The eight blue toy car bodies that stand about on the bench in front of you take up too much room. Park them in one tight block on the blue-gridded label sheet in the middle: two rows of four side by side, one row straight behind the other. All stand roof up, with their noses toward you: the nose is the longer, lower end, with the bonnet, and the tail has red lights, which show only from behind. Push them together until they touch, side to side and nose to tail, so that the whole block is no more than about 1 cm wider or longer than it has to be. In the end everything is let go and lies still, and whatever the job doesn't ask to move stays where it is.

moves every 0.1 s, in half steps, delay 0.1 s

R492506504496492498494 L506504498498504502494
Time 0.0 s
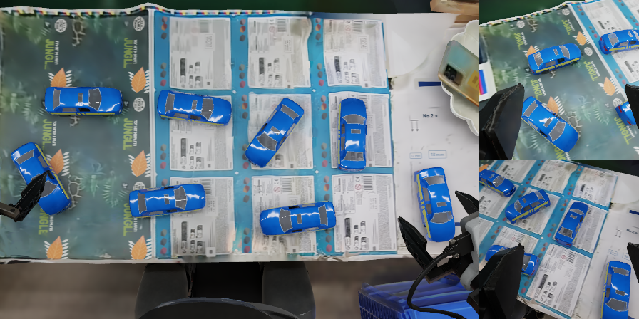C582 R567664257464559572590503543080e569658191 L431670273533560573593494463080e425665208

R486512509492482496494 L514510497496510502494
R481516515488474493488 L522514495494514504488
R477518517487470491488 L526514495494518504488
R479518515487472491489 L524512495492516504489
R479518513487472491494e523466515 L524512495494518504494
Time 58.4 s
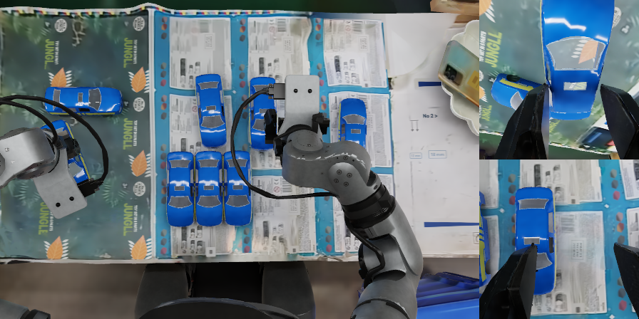C582 R528700297500583555600499502059e555666239 L436698277492599513408498461040e422630236

R520500495 L535490524504508500500
R520500493 L533490524504508498500
R522502493496502502500e501506490 L535492522504508498500
R518500493e500508492 L533492522504508498500
R520498495496500502500 L533490522504508498500
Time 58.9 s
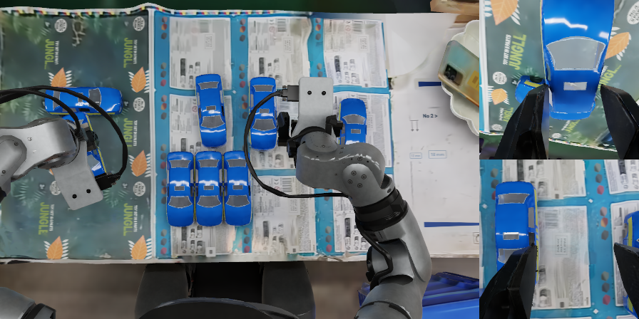C582 R532700295500585553600499502059e558666237 L443698280493599513406497467040e424631241

R524498497 L533490524504508498500
R524500497496502500500 L533490524502508498500e513514519
R520502493494502502500 L535490524502508498500e515514521
R522502491494502502500 L538488526504510498500
R522502493e500506492 L533488524506508498500
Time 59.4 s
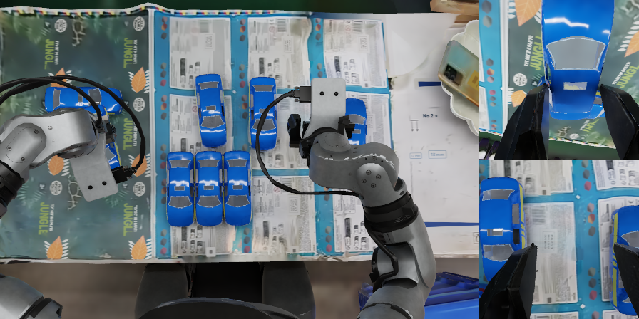C582 R537700294501586552600498501059e559665236 L449699283494599513404497473040e427634245

R520502493496502502500e496508492 L533490524504508498500
R522502495 L533488524504508500500
R528502494496504498500 L536488526504510500500
R526502495 L533488524504508498500
R524502495494502500500 L533490524504508498500
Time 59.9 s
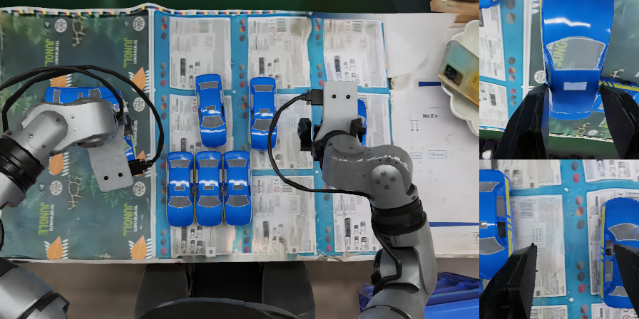C582 R541700292500587549600499501059e560666235 L456699287494599514402497480040e431635250

R524502493 L533488524504508498500
R522502491494502502500 L535488522504510498500
R520502493 L533488522504510498500
R520502491496502502500 L533488522504508498500
R522502493494502502500 L533488524504508498500
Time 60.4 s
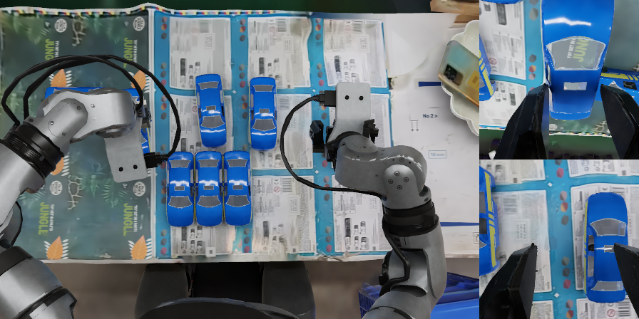C582 R546700291501588547600499500059e563665234 L462699290496599514401498486040e436636254

R522502493 L533488524504508500500
R520502493 L531488524504510500500
R520500495496502502500 L527488523504508500500
R520502495 L523488521504508500500
R518502495 L523488521504506498500
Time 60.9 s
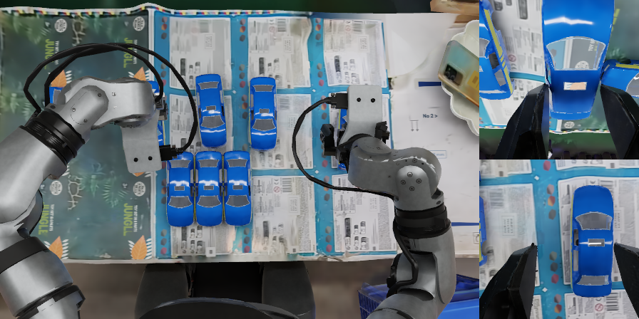C582 R550701290501590544600499500059e565663232 L468699293497599514400498491040e441637257

R512500497 L517488517504504498500
R514500497 L515488515504504500500
R514502497498502500500 L517488515504506500500
R516502497 L519488517504506500500
R516502495 L517488517504506500500
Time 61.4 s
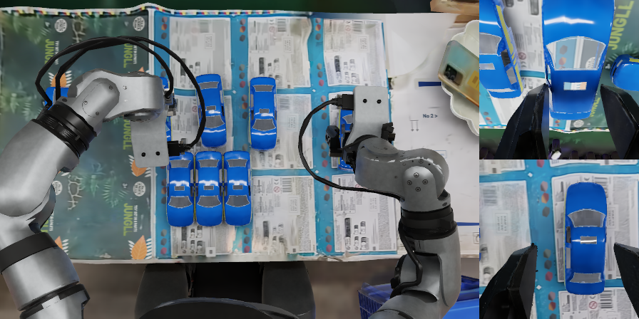C582 R552701289500590544600500500059e566662232 L472699295497599513400498494040e445637259

R516500495498504500500 L515488515506504500500
R514500497 L515488515506504500500
R512500497 L515486515504504500500
R512500497496502502500 L517486515504504498500
R512500497 L513486513504504498500
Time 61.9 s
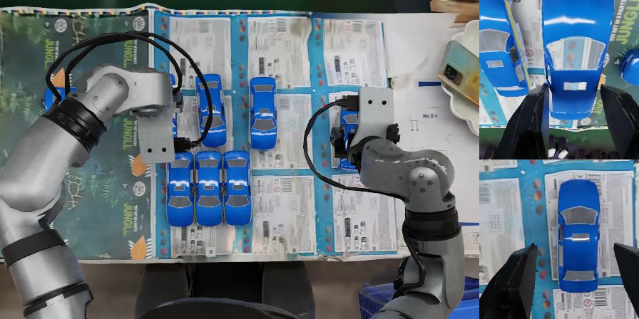C582 R554701288501590543600499499059e567662231 L474699297497599514400498496040e447637260

R512500497 L513488513504504500500
R508498500 L515488513504506500500
R510500499 L513486513504504500500
R512500497 L511486513504504500500
R514502497 L513486513506504500500
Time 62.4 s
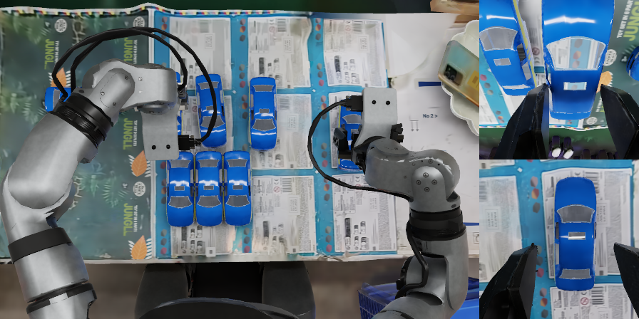C582 R555701288500591542600500500059e567661231 L476699298498599513400498498040e450637261

R514500497498504500500 L513488513506504500500
R512500497 L513488513504504500500
R510500497 L513488513
R506498500 L507486512
R506500498 L503486510
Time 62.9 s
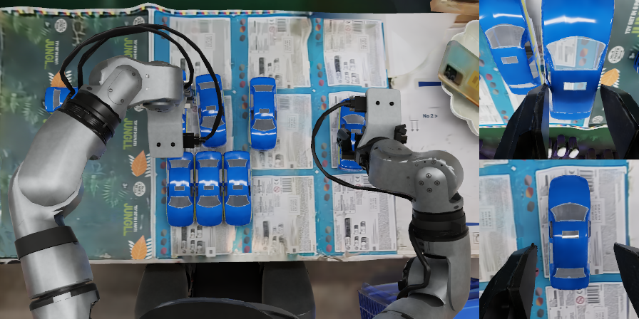C582 R556701288501591541600500499059e568661231 L478699298498599513400498500040e452638262

R506500498 L504486508
R504500500 L505486510
L505486510
L502492506
L502496502
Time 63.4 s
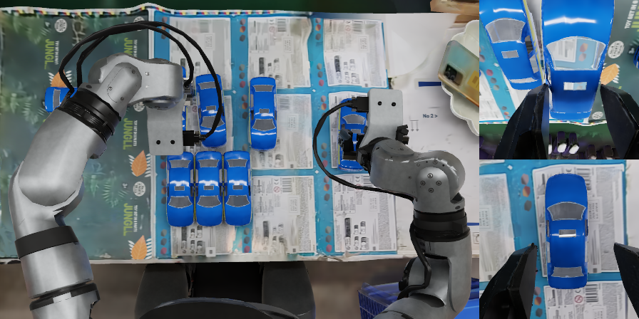C582 R557702287501591541600500498059e568661231 L478698299498599515400498500040e453637262

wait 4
R498506504 L500512502
R496514506500498500500 L502524502
R498520508 L504534502
R496522506 L500534500
R498522504 L498532500
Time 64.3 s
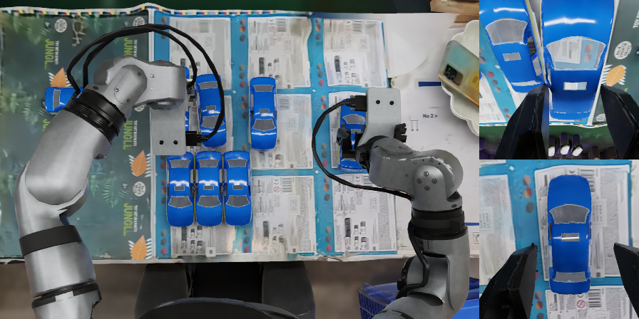C582 R556703288500591541600501499059e567661231 L479701300499599516400499501040e454638262

R498522502 L496534500
R500524500 L498538498
R500520498 L498530498
R500518496 L496526498
R500518496e504496498 L496526498
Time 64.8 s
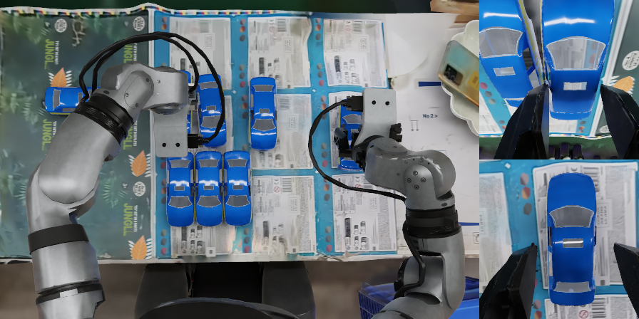C582 R556707289500591541600501499059e567662231 L479707300499599516400499501040e456641262

R500516496e504496498 L498522498
R502512496 L498514498
R500508496 L496508496
R502506496 L496508496
R502504498498500498494 L496506496
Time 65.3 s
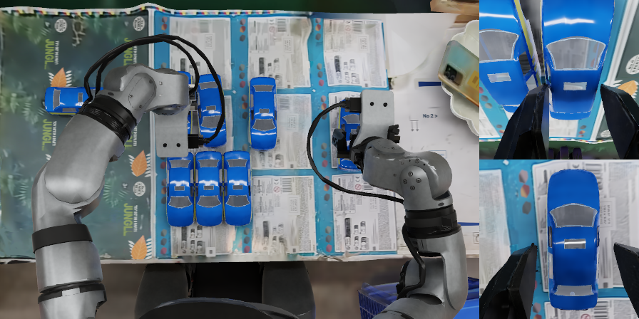C582 R556708289499591541600501499059e567661231 L479709301499599516400499501040e457643262

R502504498498500498494 L498506496
R502504498498500498488 L498506496
R498502500500498498488 L500504496
R498500500500498500488
R498500500500498500488
